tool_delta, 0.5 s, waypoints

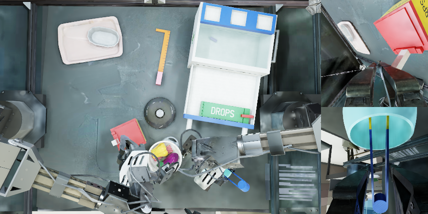R 227 735 -163, 53 75 -41, 62 -1 78, 27. L -86 696 -54, -24 68 69, -28 64 -72, 0. Camera 861, 3 100 6, 100 -3 0

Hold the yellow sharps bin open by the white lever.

R516501517500500499496 L500500500
